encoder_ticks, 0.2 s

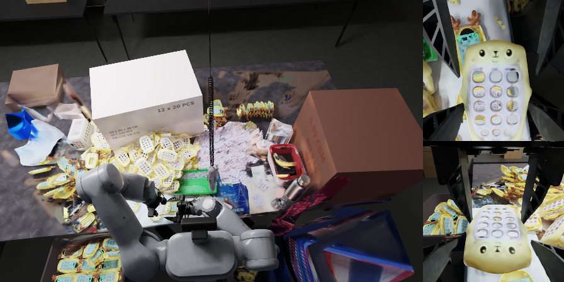R joints -86 -73 44 -100 2 16 38, 270 188 123, 12 93 -34, 99 -12 0, 80. L joints 135 66 -88 -123 -64 4 -15, 278 235 126, -1 -10 -100, -99 12 0, 65. Camera -126 -27 1407, 53 -3 -85, -5 -100 0
1066,1220,2548,912,2076,2225,2478,80,3583,2804,1045,648,1325,2093,1876,65

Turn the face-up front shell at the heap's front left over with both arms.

1066,1220,2548,912,2076,2227,2478,68,3583,2804,1045,648,1325,2093,1876,58
